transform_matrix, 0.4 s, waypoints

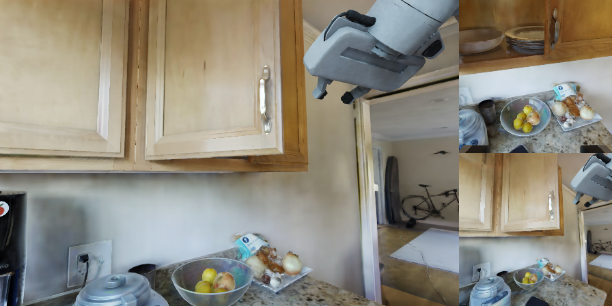R 298 312 609, 83 -23 -51, -27 -96 -1, 57. Camera 103 720 463, 78 -62 9, -63 -78 0
matrix: 0.488 -0.273 0.829 0.298 -0.147 -0.962 -0.231 0.312 0.860 -0.009 -0.510 0.609; gripper: 0.057

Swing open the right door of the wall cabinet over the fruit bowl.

matrix: 0.501 -0.051 0.864 0.413 -0.026 -0.999 -0.044 0.187 0.865 -0.001 -0.502 0.601
